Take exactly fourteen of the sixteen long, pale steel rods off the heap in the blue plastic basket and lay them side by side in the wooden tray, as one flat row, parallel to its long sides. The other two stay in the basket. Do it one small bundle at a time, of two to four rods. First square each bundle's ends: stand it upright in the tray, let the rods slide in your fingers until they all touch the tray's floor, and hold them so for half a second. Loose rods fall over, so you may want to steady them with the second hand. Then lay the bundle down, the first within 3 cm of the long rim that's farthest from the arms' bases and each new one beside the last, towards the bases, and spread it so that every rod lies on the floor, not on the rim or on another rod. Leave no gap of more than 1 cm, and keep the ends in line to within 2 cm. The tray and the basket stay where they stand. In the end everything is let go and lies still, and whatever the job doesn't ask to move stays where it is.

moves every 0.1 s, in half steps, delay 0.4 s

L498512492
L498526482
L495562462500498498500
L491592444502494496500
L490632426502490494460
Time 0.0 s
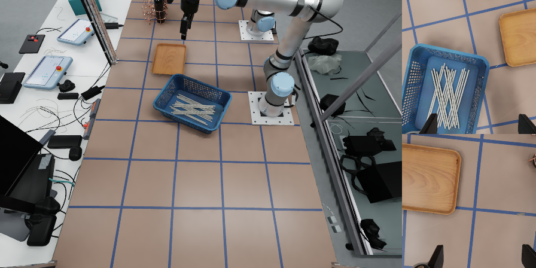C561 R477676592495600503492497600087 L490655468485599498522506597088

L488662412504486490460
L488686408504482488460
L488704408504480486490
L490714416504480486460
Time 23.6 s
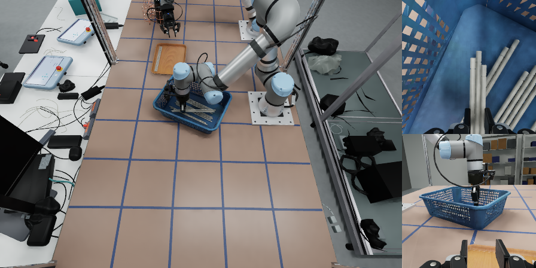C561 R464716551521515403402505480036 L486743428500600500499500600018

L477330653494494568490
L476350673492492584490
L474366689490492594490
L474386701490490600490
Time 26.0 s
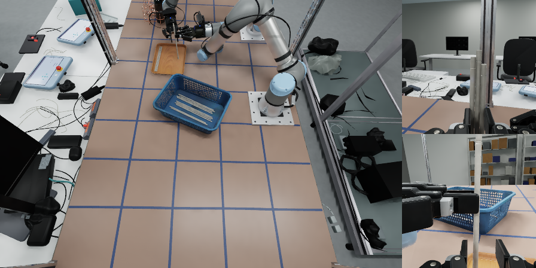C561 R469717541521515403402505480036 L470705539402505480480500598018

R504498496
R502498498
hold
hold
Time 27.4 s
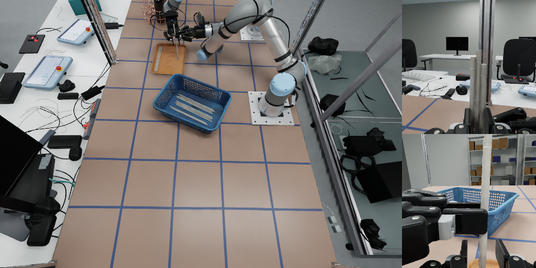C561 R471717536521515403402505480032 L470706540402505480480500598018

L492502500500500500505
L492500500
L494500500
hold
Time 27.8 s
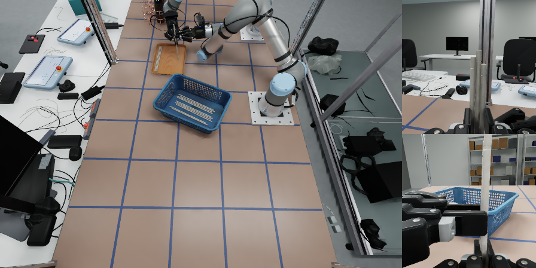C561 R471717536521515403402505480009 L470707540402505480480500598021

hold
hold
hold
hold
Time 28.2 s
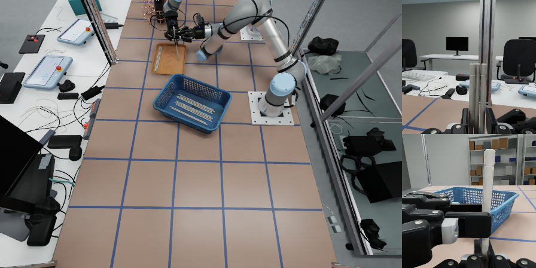C561 R471718536521515403402505480009 L469707540402504480480500598023

R500498500500500500491 L500500500500500500477
R500498500500500500491 L500498500500500500477
R500498500500500500491 L500498500500500500477
hold
R500500500500500500493 L500498500500500500483
R500500500500500500493 L500498500500500500483
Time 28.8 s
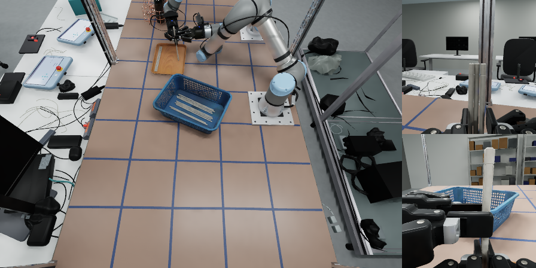C561 R471718536521515403402505480009 L469707540402505480480500598023

R500500500500500500529 L500498500500500500483
R500498502500500500529
R488496518500500500529 L494490492504498496490
R477494537500500500529 L490480486508494492490
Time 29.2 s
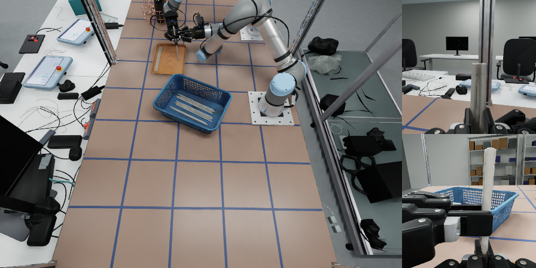C561 R471718536521515403402505480007 L469707540402505480480500598018

R467490563500500500525 L469480469520482482490
R462490583500500500510 L451482451531472469490
R466492583 L427500438543460457490
R474492575 L408516428555450447490
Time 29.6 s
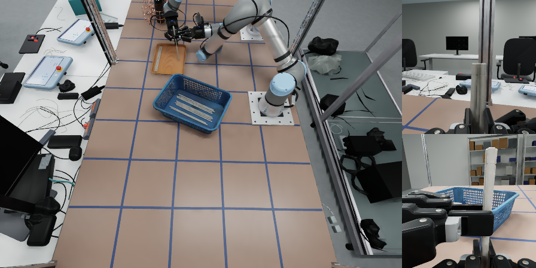C561 R471717537521515403402505480026 L468706540402506479479500598018

R481494558 L396536432561442441490
R487496542 L391552436565436437490
R491498528 L393570446569430432490
R494500516 L397584452570426430490
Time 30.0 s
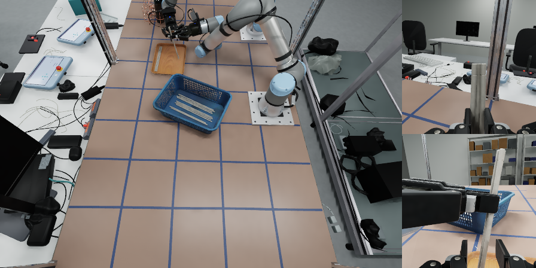C561 R467716544521515403402505480036 L463705536406519472470492595018

R496502510 L411600460574422428490
R498502506 L423610466576418428490
R498502504 L443622477576414428490
L462632487576414430490
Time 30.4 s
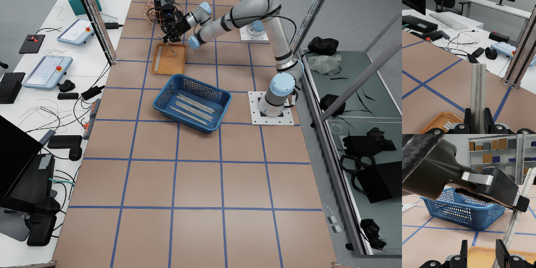C561 R466715550521515403402505480036 L450710530421548461448481583018

L490630494573420434490
L508626500569426440490
L524612501561436451490
L534600501553444457490
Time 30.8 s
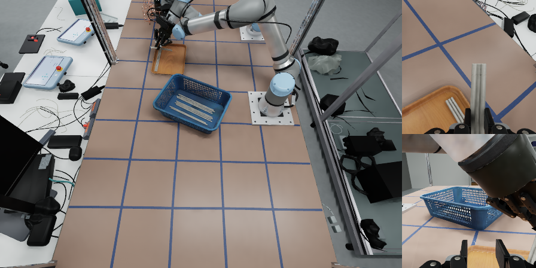C561 R465716551521515403402505480036 L439724526456581462417479552018

L534578501541456467490
L532562499531466475490
L524544499522476484490
L520534500514484488490
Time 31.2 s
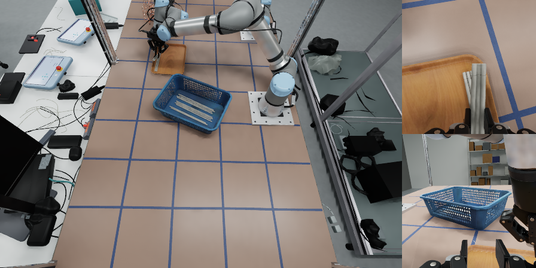C561 R465716551521515403402505480036 L439737526483596477404489524018

L514524500508490492490
L508516500506494496490
L506510500
L502508500
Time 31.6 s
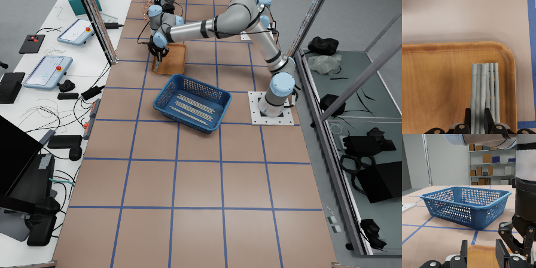C561 R465716551521515403402505480036 L443745526498600490400499507018

L500506500
hold
hold
hold
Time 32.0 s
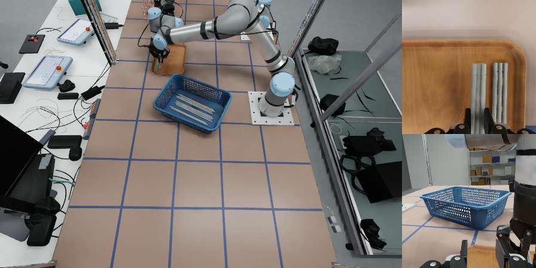C561 R465716551521515403402505480036 L444746526500600493400500504018

hold
hold
L494504500
L488510500
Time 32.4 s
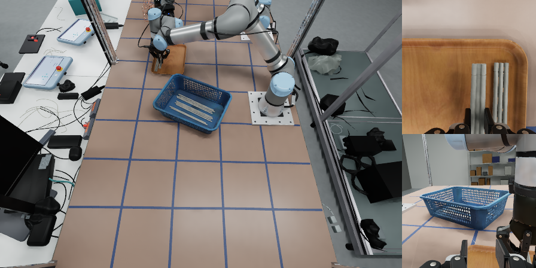C561 R465716551521515403402505480036 L444747526500600493400500504018

L486516500
L484522500
L488522500
L490520500
L494514500498500500514
L496508500498500500505
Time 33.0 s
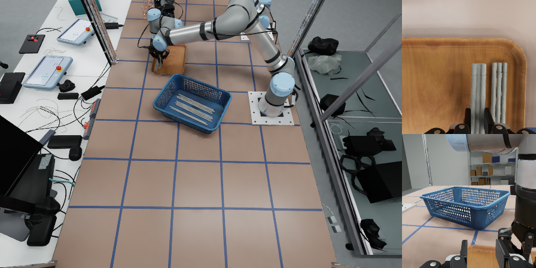C561 R465716551521515403402505480036 L443748526500600493400500504018

L498504500500500500505
L498502500500500500505
hold
hold
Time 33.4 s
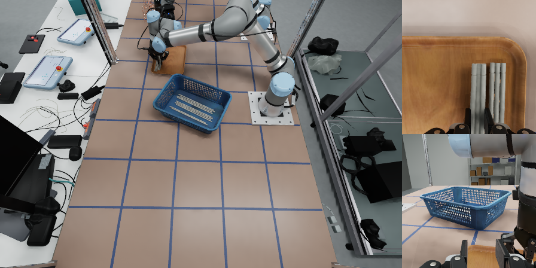C561 R465716551521515403402505480036 L442751526500600493400500504018

hold
hold
hold
L500482498
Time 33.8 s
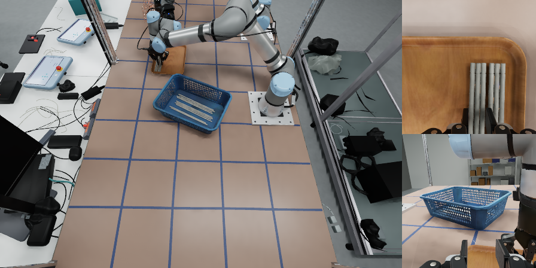C561 R465716551521515403402505480036 L442751526500600493400500504022

L502466498
L510424486500502500500
L515384476500504500500
L533356447500528500518
L548340425500554498518
L562354407502580498518
L570370396502598496518
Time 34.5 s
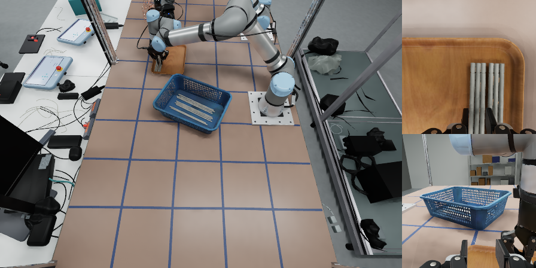C561 R465716551521515403402505480036 L442746525500600493400501504022

L576394388502608496505
L579412384502614496500
L581430378502618496500
L583442376502618498500
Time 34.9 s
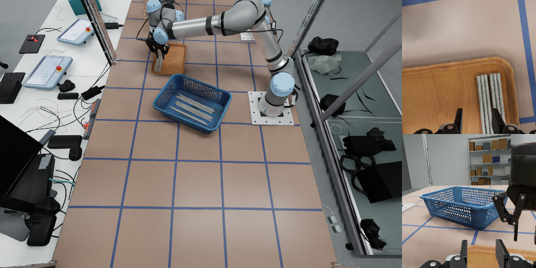C561 R465716551521515403402505480036 L447730518500600493403501523038

L585458372504620496500
L587468370504620496500
L589482370504620496500
L589492368502620496500
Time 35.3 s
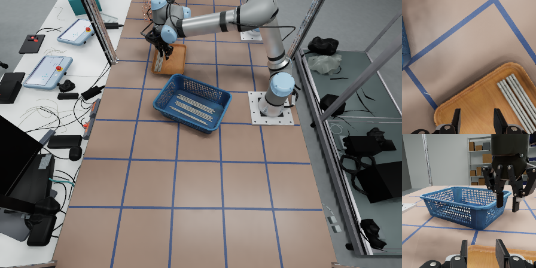C561 R465716551521515403402505480036 L457718502499600495427503569040

L589506370502620498500
L587518370502620498500
L591538366502618498500
L595558360502616496500
